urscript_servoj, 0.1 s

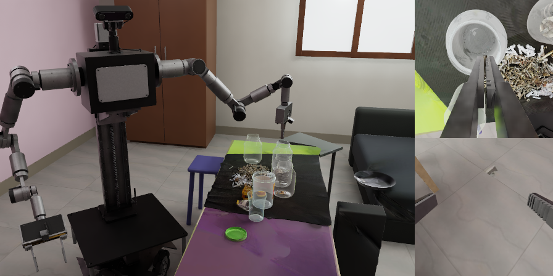R joints 72 -70 -96 -75 24 5 -3, 393 -394 -48, 77 2 -64, 1 -100 -1, 92. L joints -98 -47 39 -82 -21 120 17, 262 813 200, 0 0 -100, 55 -83 0, 2. Torso joints 511. Base. Camera 1653 -445 860, -82 47 -34, 50 87 0
servoj([1.2634, -1.2269, -1.6822, -1.3036, 0.4136, 0.0926, -0.0466]) # right
rq_move(0) # right
servoj([-1.7045, -0.8228, 0.6738, -1.4252, -0.3698, 2.0888, 0.2916]) # left
rq_move(249) # left
set_torso([0.511])
set_base([0.000, 0.000, 0.0000])

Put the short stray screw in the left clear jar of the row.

servoj([-1.7027, -0.8036, 0.6643, -1.3984, -0.3751, 2.0766, 0.3065]) # left
rq_move(255) # left
set_base([0.000, 0.000, 0.0003])
